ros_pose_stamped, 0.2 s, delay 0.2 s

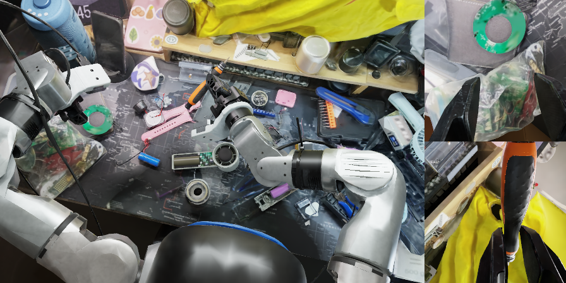R 358 88 173, 73 58 -35, -10 60 80, 13. L 246 355 121, -1 9 -100, -67 -74 -6, 44. Camera 86 26 737, 26 6 -96, 23 -97 0
right_pose: {position: {x: 0.3585, y: 0.0883, z: 0.1728}, orientation: {x: 0.141, y: 0.809, z: 0.426, w: 0.380}}
right_gripper: {position: 0.0132}
left_pose: {position: {x: 0.2461, y: 0.3553, z: 0.1205}, orientation: {x: -0.932, y: 0.361, z: 0.021, w: 0.039}}
left_gripper: {position: 0.0443}

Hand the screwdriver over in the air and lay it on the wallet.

right_pose: {position: {x: 0.3585, y: 0.0906, z: 0.1771}, orientation: {x: 0.135, y: 0.803, z: 0.433, w: 0.386}}
right_gripper: {position: 0.0000}
left_pose: {position: {x: 0.2460, y: 0.3554, z: 0.1204}, orientation: {x: -0.932, y: 0.360, z: 0.022, w: 0.039}}
